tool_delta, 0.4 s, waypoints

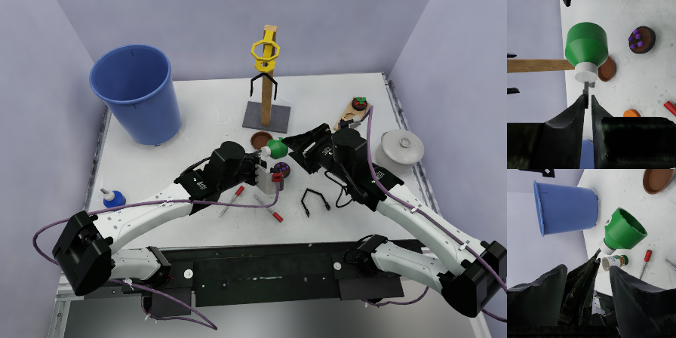R 97 697 437, -53 38 76, 39 90 -18, 52. L 6 746 439, 66 46 59, -2 80 -60, 6. Camera 957, 0 88 47, 100 0 0

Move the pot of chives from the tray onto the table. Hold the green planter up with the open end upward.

R506491494500510523499 L536460512534513482494
